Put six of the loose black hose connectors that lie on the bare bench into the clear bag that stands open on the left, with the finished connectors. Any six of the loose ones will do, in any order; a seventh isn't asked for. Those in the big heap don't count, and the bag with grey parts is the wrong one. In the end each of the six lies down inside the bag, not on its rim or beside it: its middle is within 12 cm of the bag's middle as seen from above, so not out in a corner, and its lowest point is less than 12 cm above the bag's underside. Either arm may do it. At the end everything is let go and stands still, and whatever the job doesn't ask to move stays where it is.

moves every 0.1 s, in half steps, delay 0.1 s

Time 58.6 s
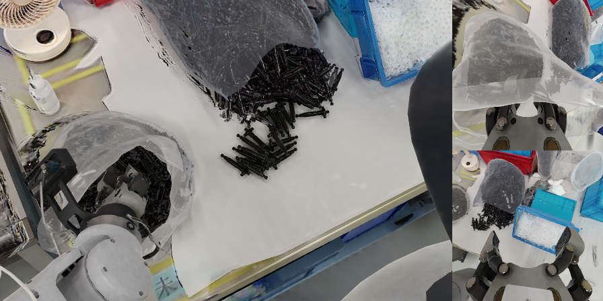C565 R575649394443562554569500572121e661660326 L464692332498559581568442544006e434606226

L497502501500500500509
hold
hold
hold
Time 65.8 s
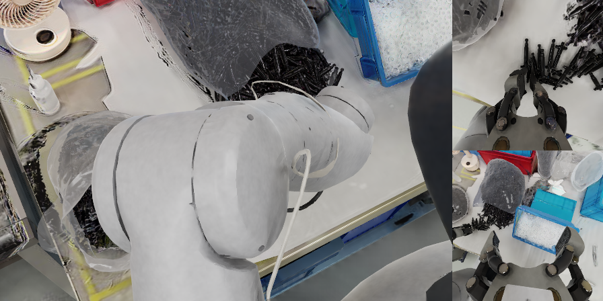C565 R575649394443562554569500572121e661660326 L511710338472594520556500583005e494591287

L495418490501504496497e468448455
L489396479500508496497e461432435
L481390467502512494497
L477394459502514494497
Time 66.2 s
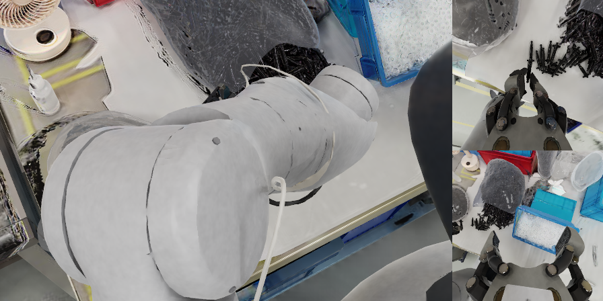C565 R575649394443562554569500572121e661660326 L509693335473594520559500580005e488581277

L486438471501508496497e478456440
L498478495e507480477
hold
hold
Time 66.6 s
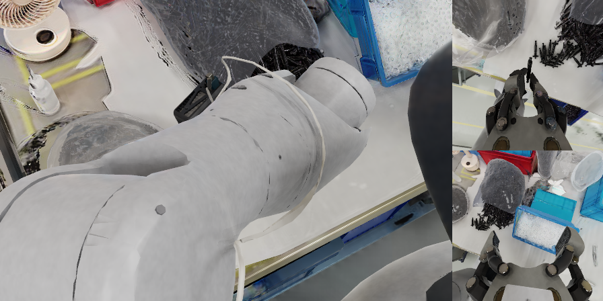C565 R575649394443562554569500572121e661660326 L506683330476595522563498578005e483573266

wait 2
L488464476500508496497
L475424454500514494497
L464408443505516491497e441462376
L459414439507518488497e441472364
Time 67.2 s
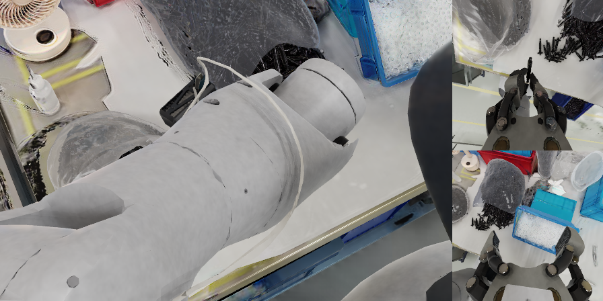C565 R575649394443562554569500572121e661660326 L503674324481595523569496573005e475570256

L451438444508510490497
L451462455510504491497
L452488458509502488497
L448500463510500487497e463520406
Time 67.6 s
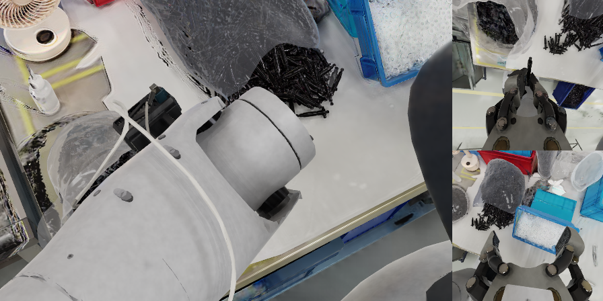C565 R575649394443562554569500572121e661660326 L493663314489595530574488567005e463570233

L444514468510498485497e476518413
L435518475513496488497
L441528481514496486497
L447534488515496484497e467546440
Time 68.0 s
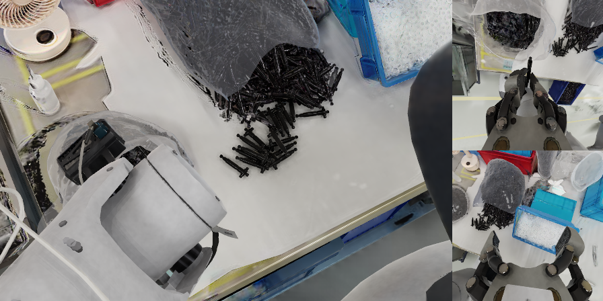C565 R575649394443562554569500572121e661660326 L481666308497592538572475565005e455576217

L449540498517498485497e473544449
L445542502518498488497
L458546514524498488497
L465548525530498488497
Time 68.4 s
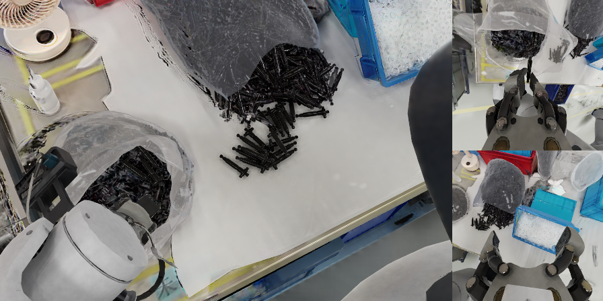C565 R575649394443562554569500572121e661660326 L470673309505586551569460560005e447587207

L476550534533502491497
L482550542533502493497
L489546550531502497497
L494540549530502499497
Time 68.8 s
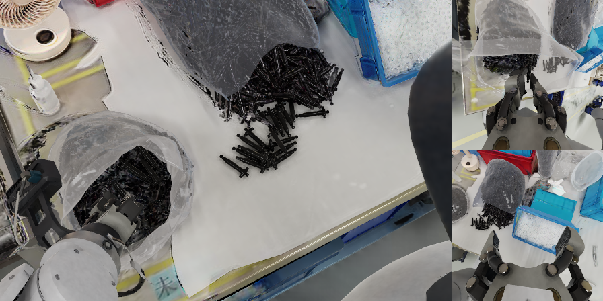C565 R575649394443562554569500572121e661660326 L466681318510570571569444546005e440600205

L499528530518500498497
L497524525513500501497
L500514534516502504497
L499518530514500503497
